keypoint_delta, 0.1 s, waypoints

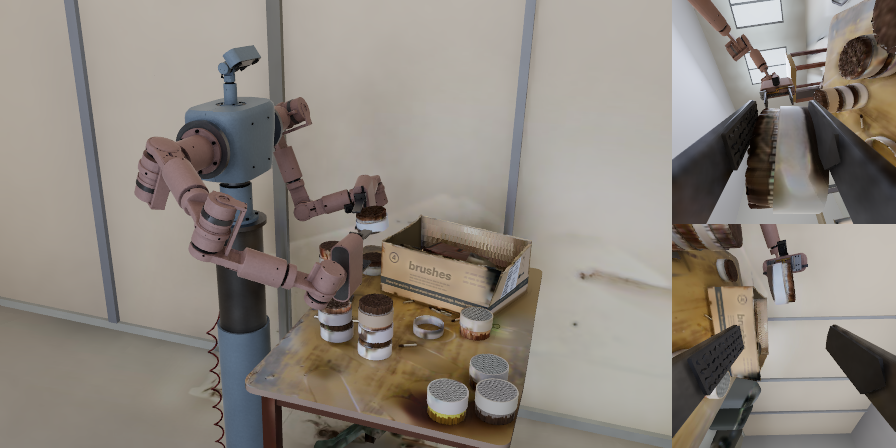R 81 649 1592, 39 -1 92, 1 -100 -2, 81. L 68 652 1834, -19 10 -98, 15 99 7, 46. Camera 953, 0 34 94, 100 0 0

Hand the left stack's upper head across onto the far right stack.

R518491485464505511462496513 L482496412514442492531529500
